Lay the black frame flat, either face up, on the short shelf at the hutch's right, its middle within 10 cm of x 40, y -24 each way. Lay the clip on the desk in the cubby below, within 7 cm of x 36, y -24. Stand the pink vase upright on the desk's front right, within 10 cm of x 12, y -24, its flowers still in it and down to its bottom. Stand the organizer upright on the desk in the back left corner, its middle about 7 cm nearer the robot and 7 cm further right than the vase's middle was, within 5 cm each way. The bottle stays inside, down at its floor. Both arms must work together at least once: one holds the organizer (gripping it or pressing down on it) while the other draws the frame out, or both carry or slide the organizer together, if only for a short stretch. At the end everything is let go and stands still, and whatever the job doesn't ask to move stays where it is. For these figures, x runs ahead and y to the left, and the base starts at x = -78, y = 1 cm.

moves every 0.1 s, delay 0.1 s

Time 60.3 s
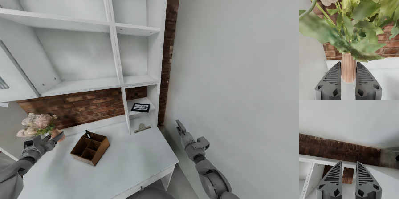C530 R552618365486508599518598495058e547597197 L316642359466526590594504534063e408597226 E500530

L559474480499514501490e513496455
L565474479498515501490e513493455
L570474478498515500490e513490455
L573475477498515500490e513487457
L576476476498515499490e512485459
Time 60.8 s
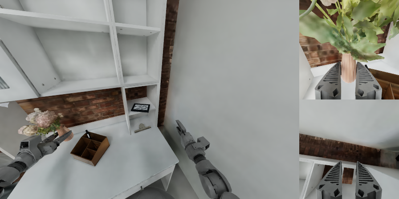C530 R552618365486508599518598495058e547597197 L348627351490526596599505509063e414594205 E500530

L575478475497515499490e512483462
L574479474496515499490e511482465
L571481475496514499490e510481468
L566483476497513499490e510481472
L559486477497511499490e509483475
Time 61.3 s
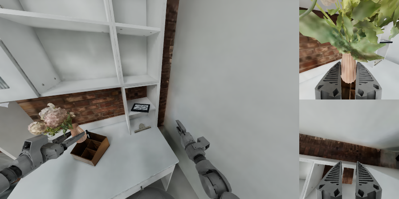C530 R552618365486508599518598495058e547597197 L386615340516530594598503483063e420586188 E500530

L551488479497509499490e508484479
L543491482497508499490e506487484
L531494486498506499490e504490489
L518497491499503500490e503494493
L506500496e501497497
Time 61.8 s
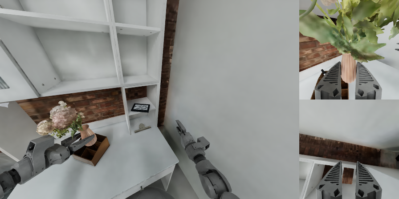C530 R552618365486508599518598495058e547597197 L408609332529533590595501469063e423580179 E500530

hold
hold
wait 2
L501503502e498501502
L504510506499500499490e499504504
L508521512499499498490e500509508
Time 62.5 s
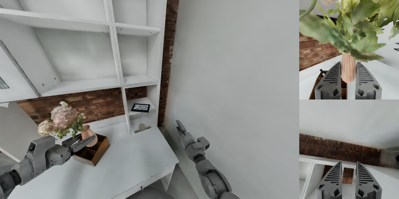C530 R552618365486508599518598495058e547597197 L409610332529533590595500469063e424580179 E500530

L513531518499498498490e503514511
L520538523499498498490e505517514
L529542526499498498490e507519517
L540545528499499498490e509521520
L552546529499500498490e510522522
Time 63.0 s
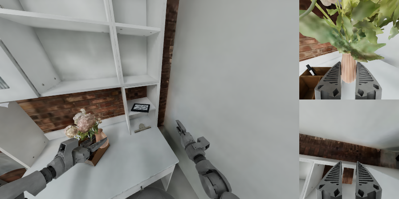C530 R552618365486508599518598495058e547597197 L421630342529536589596496471063e426587185 E500530

L563543529499502499490e512522524
L572538527499503500490e513521524
L579531525501504501490e515520524
L583523521502506501490e516518523
L584514516503507501490e516516522
